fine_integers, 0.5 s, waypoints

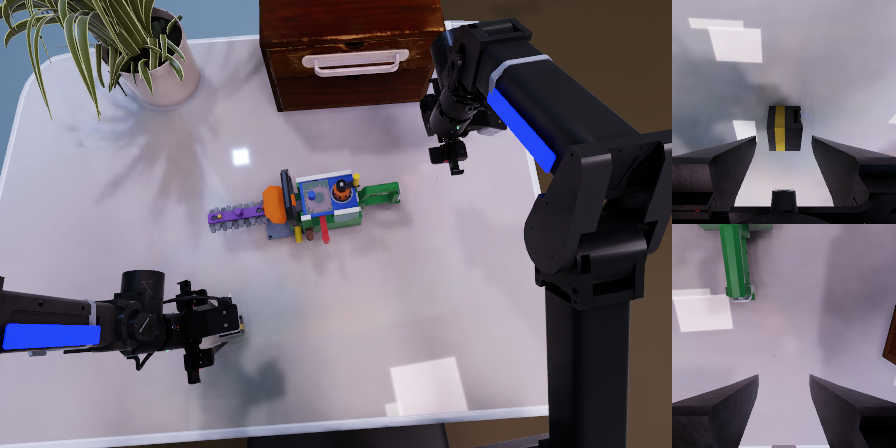R 521 -261 155, 10 -2 -99, 99 -3 10, 44. L 264 189 48, 2 -39 -92, 100 6 0, 56. Camera 206 -40 759, 30 -3 -95, -16 -99 -2
52095,-26105,15451,21932,21298,940,4440,26403,18901,4822,19385,20545,-3971,5593

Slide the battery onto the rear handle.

52076,-26098,15450,21933,21299,941,4382,26632,17792,1863,19370,20563,-3872,5614
